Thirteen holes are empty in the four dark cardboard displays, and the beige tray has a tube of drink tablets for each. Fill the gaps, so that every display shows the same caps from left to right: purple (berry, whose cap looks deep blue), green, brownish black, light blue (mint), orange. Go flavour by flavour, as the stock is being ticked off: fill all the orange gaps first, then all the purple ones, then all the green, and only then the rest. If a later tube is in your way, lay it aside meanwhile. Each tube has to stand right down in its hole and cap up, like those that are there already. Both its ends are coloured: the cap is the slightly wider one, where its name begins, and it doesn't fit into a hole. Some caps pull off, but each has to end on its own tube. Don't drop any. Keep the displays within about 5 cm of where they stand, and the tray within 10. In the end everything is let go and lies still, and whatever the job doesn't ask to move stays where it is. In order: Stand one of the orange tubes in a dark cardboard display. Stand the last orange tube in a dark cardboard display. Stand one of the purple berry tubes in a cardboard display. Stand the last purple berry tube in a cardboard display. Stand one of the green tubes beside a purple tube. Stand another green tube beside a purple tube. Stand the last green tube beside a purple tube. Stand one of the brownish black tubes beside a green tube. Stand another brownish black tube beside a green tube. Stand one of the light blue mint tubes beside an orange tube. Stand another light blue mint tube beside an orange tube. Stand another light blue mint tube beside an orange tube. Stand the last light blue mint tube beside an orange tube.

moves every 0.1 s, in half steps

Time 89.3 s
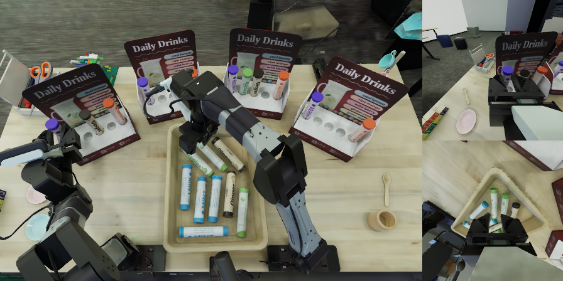C565 R492689329486599492572516567035 L387665337463509592593504537026

L499502506509500508490
L500498504509500508490
L500506507509500505490
L500512507507500504490
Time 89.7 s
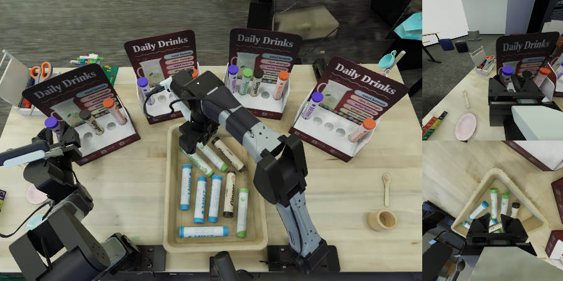C565 R492689329486599492572516567035 L386665339463505593593505537026

L501510505507500504490
L500508504507500504490
L502504501507500504490
L505502499505500503490
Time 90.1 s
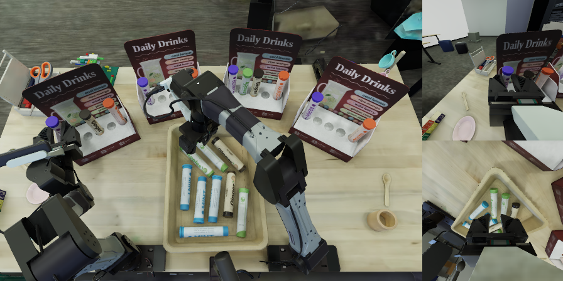C565 R492689329486599492572516567035 L385667340463503593593506537026

L506498497
L507500495
L507504495
L507506495
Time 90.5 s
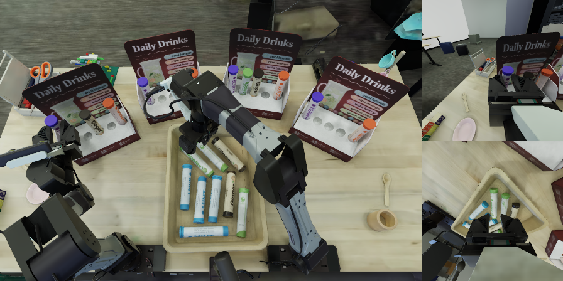C565 R492689329486599492572516567035 L385665340463500593593506537026

L507510495
L505510496
L502508497
L498506499
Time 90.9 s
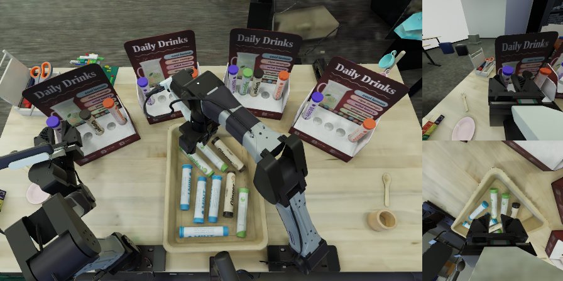C565 R492689329486599492572516567035 L386666340463500593593506536026

L500504500
L500504500
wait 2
R496512502
R491524504 L500504500
